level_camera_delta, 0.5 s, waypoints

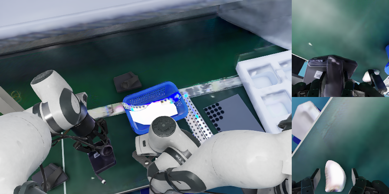R 54 1022 256, 0 100 0, -78 1 62, 64. L -163 896 263, 34 89 -30, 66 0 75, 37. Camera 1045, 0 89 46, 100 0 0

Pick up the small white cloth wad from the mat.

R500512502500500500499 L500500500500500500463
